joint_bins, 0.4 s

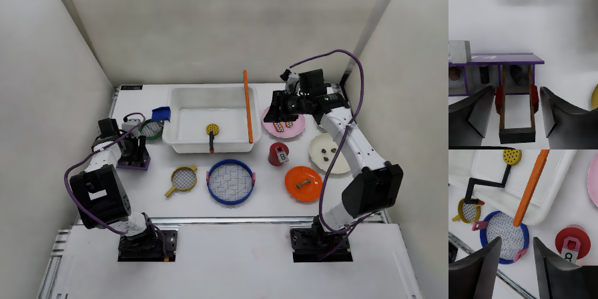R joints 14 88 86 -44 -25 10, 358 -133 255, 51 55 -66, 38 -83 -41, 39. L joints 20 84 50 -28 16 21, 312 377 74, 53 -11 -84, -11 -99 6, 56. Camera -201 36 959, 52 0 -85, -1 -100 0

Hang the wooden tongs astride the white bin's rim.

128 128 128 128 128 128 113 128 129 128 129 128 128 134
